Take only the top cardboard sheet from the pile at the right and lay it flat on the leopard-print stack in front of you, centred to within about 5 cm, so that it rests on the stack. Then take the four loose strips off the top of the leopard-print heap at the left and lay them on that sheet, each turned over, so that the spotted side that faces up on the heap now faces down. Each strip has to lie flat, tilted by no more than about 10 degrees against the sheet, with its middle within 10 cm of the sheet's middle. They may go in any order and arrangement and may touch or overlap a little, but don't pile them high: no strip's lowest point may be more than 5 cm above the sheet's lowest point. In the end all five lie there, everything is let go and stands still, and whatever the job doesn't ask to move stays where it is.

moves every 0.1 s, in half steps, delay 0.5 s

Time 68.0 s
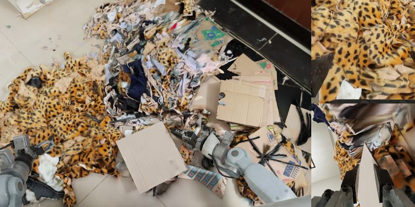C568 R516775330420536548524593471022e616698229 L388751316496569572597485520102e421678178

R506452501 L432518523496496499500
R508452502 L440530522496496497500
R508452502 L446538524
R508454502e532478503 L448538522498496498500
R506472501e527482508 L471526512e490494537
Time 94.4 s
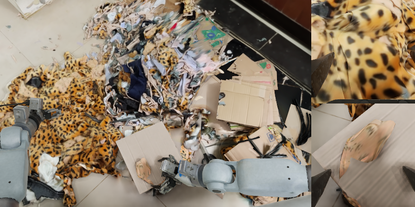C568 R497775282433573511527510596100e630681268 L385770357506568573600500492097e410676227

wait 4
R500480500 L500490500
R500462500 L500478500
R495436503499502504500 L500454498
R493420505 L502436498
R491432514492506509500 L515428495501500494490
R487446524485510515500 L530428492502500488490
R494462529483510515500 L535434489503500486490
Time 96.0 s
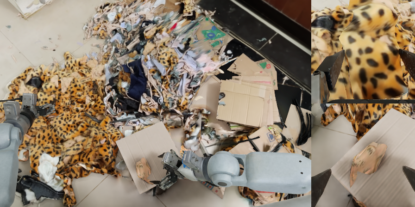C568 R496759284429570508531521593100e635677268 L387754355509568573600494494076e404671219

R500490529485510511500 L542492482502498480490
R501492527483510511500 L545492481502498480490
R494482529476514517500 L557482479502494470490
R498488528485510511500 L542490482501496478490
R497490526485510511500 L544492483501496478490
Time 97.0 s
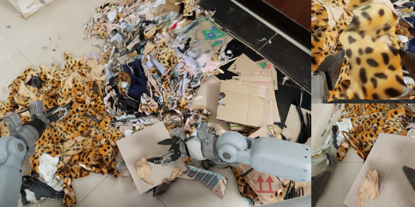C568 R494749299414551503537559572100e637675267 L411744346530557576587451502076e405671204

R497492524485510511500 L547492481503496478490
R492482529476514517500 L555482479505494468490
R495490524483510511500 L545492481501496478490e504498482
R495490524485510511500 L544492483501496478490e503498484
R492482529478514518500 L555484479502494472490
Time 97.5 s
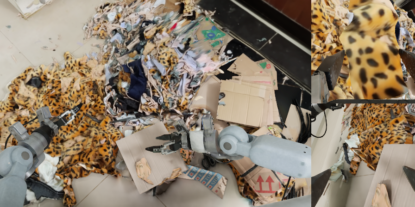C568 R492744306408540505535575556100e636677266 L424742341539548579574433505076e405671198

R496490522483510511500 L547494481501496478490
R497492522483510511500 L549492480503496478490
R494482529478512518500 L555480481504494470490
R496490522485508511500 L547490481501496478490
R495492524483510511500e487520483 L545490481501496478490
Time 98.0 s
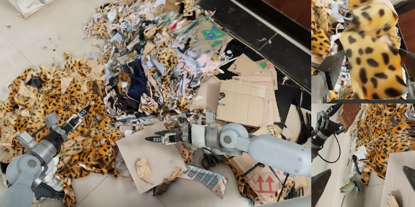C568 R491739313405529508530587540100e634679265 L435738337544537582556418507076e408672193

R492484529476514516500e482524480 L553480480502494470490
R496488522483510511500 L547492481503496476490
R497488524483510511500 L547490481503496476490
R494482531478514518500 L553484480502492470490
R494490519485510513500 L544492483501496478490
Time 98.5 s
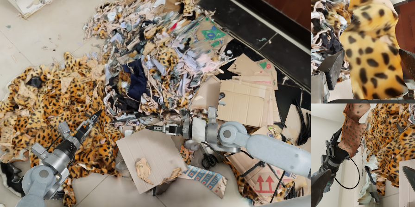C568 R491736320403519513522595523100e632682264 L447736332547527584537408508076e412675188

R483494521485508511500 L548490485502496480490
R474490529481510512500 L555484489503494476490
R472488529483510511500 L562488484501496476490
R469494520491506506500 L549494498501498486490
R464500515 L539494510
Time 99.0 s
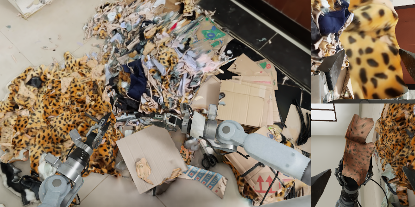C568 R489731327403510521511599504100e628687261 L459733328548514587514401508076e419679182

R463502511 L536496512
R472502508 L529496510
R477504503 L523498507500500498490
R479504504 L519496506
R481504502 L517496506
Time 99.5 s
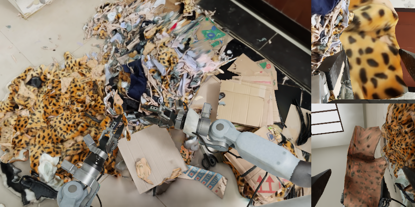C568 R484729333404504527502600492100e622691261 L471731326547506588498400508076e425683179

R483502503 L517496508
R483502503 L517498506
R481502502500500500500 L515498505500498498490
R488504500 L509498504
R495504497 L506498501
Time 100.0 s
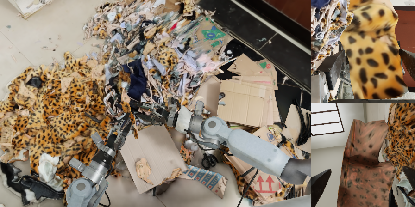C568 R478729335404504527502600491100e617693263 L477731328547505588497400508076e428686181

R498502498e502496509
R496502497e502496509
hold
hold
hold
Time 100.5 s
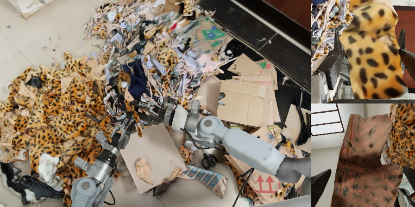C568 R475729336404504527502600491100e614694264 L480730329546505589496400508076e430688181

R498500498498500502466
R498500498498500502466
R500500498500500500475
R500500498500500500485
R500500498500500500485
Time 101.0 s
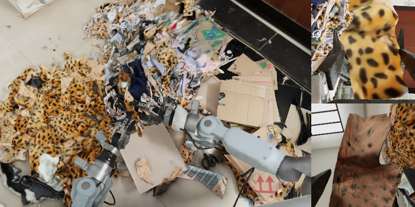C568 R475729336404504527502600492100e615693265 L480730329546505589496400507076e430688181

R500500498500500500485
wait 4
L500500500500502500514
L500500500500502500514
L500500502500500500511
hold
hold
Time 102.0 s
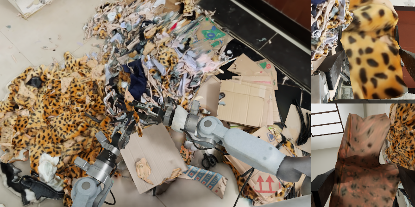C568 R475729336404504527502600491082e615693264 L480730329546505589496400507076e430688181

hold
hold
L484500487
L471500474
R502504500505498497490 L448504473496500509500
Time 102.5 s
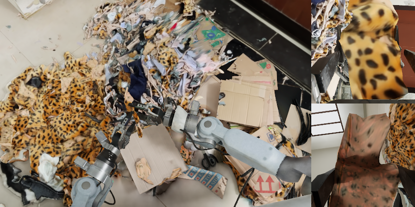C568 R475730336404504527502600491082e615693264 L481730329546505588496400507088e429687181

R505508497509496496490 L435506478494500517500
R507508497507496495490 L446502487497500516500
R514518493515490489490 L461510510491498523500
R519524490524484483490 L465516530487498532500
R524528491528482481490 L462504545490500537500
R524528491528482481490 L462506547488500536500
R525530489526482481490 L462508545488500536500e487504534
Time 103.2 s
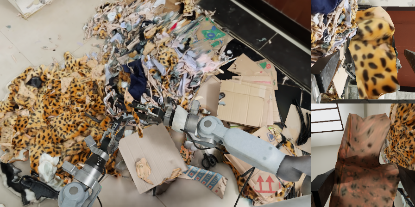C568 R475730335403504526503600495082e615693265 L470731324546510588503401510088e424682178

R525528489528482481490 L464508546488500536500e490508537
R523526488528484481490 L464508548489500534500
R522526490528484481490 L466506548489500534500
R521524486528482481490 L464510546488500536500
R523524488528482483490 L466510546488502536500
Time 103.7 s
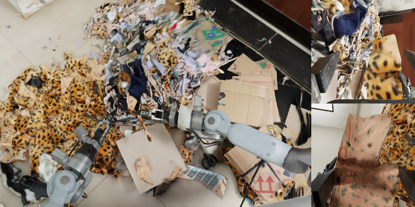C568 R479736332402514513517597518082e619688271 L460737331538534586532408522088e418679183

R523524488528482483490 L464510546488502536500
R523524488528482481490 L462512547488500536500
R521522486528482481490 L464514546486500536500
R521524488528482481490 L466514546486500536500
R521524486528482481490 L464514548488500536500e518518569
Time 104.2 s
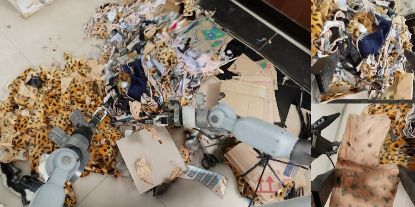C568 R485743328404529504527585546082e622683276 L449741342523554581560427532088e415681195

R523524488528482483490 L464516546489500534500e520516570
R521524486528482483490 L464518544487498534500
R523524486528482481490 L462516545486498536500
R521522486528482481490 L464516546486500536500
R521522486528482483490 L462518545486500536500
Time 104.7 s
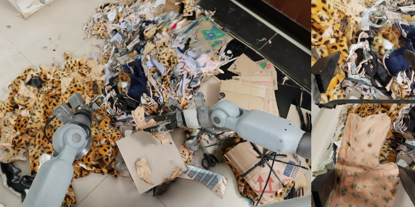C568 R490751324410544498530565570082e625678280 L439744353502568573580455540088e416684211

R519524486528482483490 L458526546486498536500e516488583
R521524486528482483490 L456534546486498536500e519484586
R512512490517490489490 L467524530491500523500
R510514492512492492490 L473534521493500513500
R512522492516490491490 L465550523494500511500
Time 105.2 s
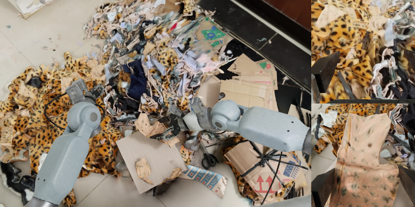C568 R496758321419559497526539588082e628673283 L429748364478573565589488544088e421686229

R514528491517490489490 L466558526494500511500
R510518492510492492490 L472542515496498509500
R505524495505496495490 L478536510
R502532498e489516492 L484536509e506494520
R503538496502498498490e490520490 L482534507
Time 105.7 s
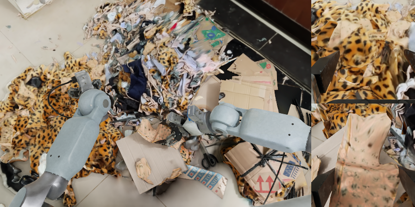C568 R500763319427568500518519596082e629671284 L421756373462572559589511544088e425684243

R504532499 L486526507
R502524500 L491520506
R502520498 L493518505
R503518496502500498490 L493516503
R503518496 L495514503
